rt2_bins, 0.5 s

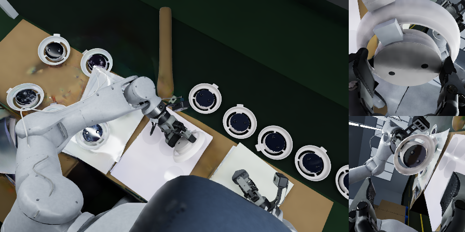R 335 -96 192, 34 93 13, 34 0 -94, 96. L 340 116 182, -16 -86 -49, 24 -51 82, 90. Camera 163 51 1064, 26 16 -95, 53 -85 0

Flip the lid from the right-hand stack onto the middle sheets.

0 128 128 128 128 128 128 50 127 145 117 160 115 112 150
